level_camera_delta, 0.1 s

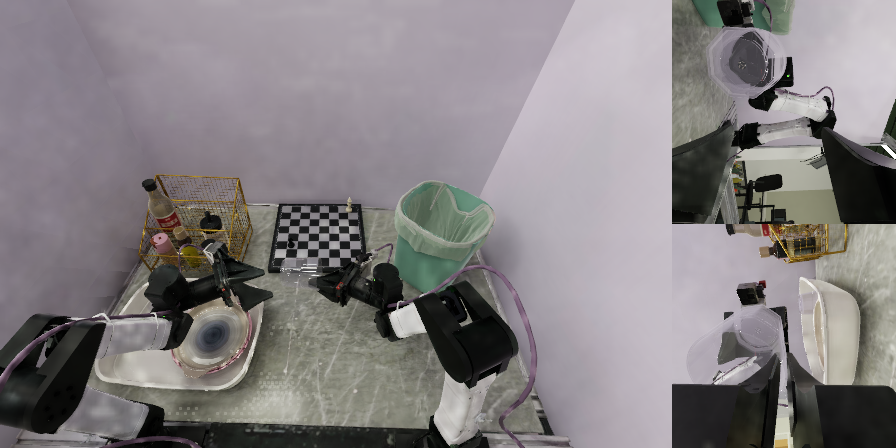R -37 652 430, -87 9 49, 4 99 -11, 5. L -159 589 385, 91 -5 41, -6 -100 0, 84. Camera 803, 2 71 70, 100 -2 0

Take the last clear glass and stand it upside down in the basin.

R497483497508495503495 L500500500500500500501
